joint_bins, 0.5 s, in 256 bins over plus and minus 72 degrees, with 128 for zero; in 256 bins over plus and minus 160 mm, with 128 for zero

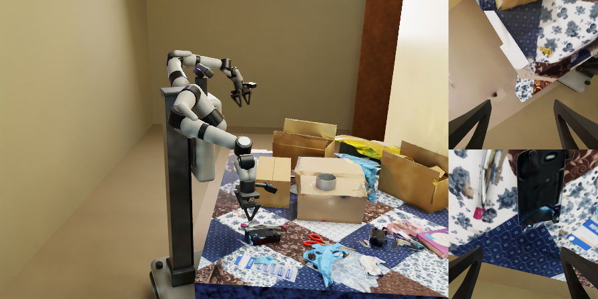R joints -128 120 -127 -84 18 54 -63, 26 -605 112, 0 0 -100, -10 -99 0, 88. L joints -127 79 -112 -103 49 33 -63, 369 303 282, 18 -30 -94, -86 -51 -1, 70. Torso joints 558. Base. Camera -515 -1920 878, 30 89 -34, 95 -32 0

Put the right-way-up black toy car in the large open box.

128 128 128 128 128 128 128 254 128 128 128 128 128 128 128 198 128 128 111 133
